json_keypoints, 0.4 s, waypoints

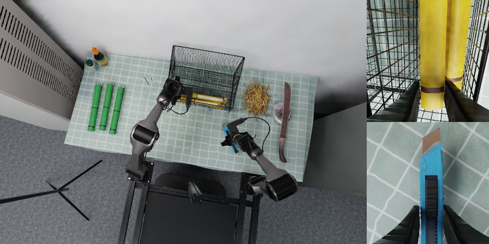R 222 -157 48, 19 12 -97, 50 -87 -2, 24. L 423 150 106, 21 -5 -98, -98 6 -21, 24. Camera 40 73 1308, 19 2 -98, 11 -99 0
{"right": {"points": [199.9, -171.6, 164.6, 211.3, -137.7, 48.0, 233.0, -175.7, 47.3]}, "left": {"points": [397.9, 155.2, 223.4, 401.3, 151.0, 101.5, 444.6, 148.4, 110.8]}}

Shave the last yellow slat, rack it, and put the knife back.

{"right": {"points": [198.8, -175.9, 132.8, 216.0, -154.3, 15.6, 226.1, -171.6, 15.6]}, "left": {"points": [393.0, 165.7, 240.5, 389.4, 153.5, 117.6, 446.5, 149.6, 130.3]}}
